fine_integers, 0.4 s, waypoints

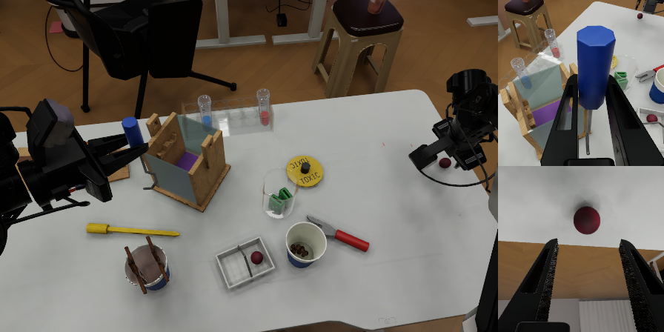R 437 -519 53, 15 -33 -93, 97 22 8, 50. L 393 129 295, 48 -86 -19, -88 -48 0, 20. Camera 74 13 688, 54 -9 -84, -16 -99 0
43670,-51897,5348,17659,21719,-2267,4962,39310,12864,29458,17447,-10330,14398,1993

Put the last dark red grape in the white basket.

44475,-53245,1491,17651,21568,-2376,4980,39332,12878,29474,17462,-10308,14404,0
